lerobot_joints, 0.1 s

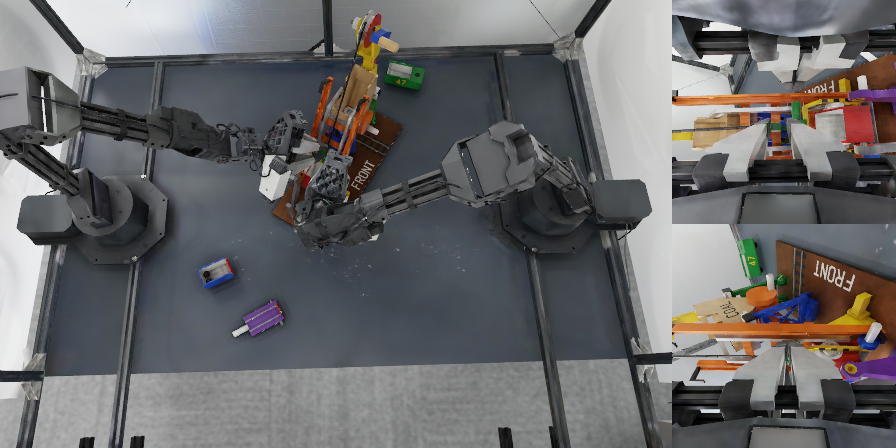R joints 10 40 -18 -48 100 -137, 63 -10 130, 79 -27 -55, -48 29 -83, 0. L joints 14 2 45 11 -19 58, 102 23 140, 15 -87 -47, -49 34 -80, 17. Camera -319 -13 968, 30 1 -95, -2 -100 -1
{"right_j1.pos": 9.7, "right_j2.pos": 39.8, "right_j3.pos": -17.8, "right_j4.pos": -48.0, "right_j5.pos": 99.8, "right_j6.pos": -136.9, "right_grip.pos": 0, "left_j1.pos": 14.1, "left_j2.pos": 2.2, "left_j3.pos": 44.6, "left_j4.pos": 11.5, "left_j5.pos": -18.8, "left_j6.pos": 57.7, "left_grip.pos": 28}

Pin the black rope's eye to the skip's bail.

{"right_j1.pos": 9.7, "right_j2.pos": 39.7, "right_j3.pos": -17.6, "right_j4.pos": -48.0, "right_j5.pos": 99.6, "right_j6.pos": -136.7, "right_grip.pos": 0, "left_j1.pos": 13.9, "left_j2.pos": 1.9, "left_j3.pos": 44.8, "left_j4.pos": 10.4, "left_j5.pos": -19.1, "left_j6.pos": 58.4, "left_grip.pos": 26}
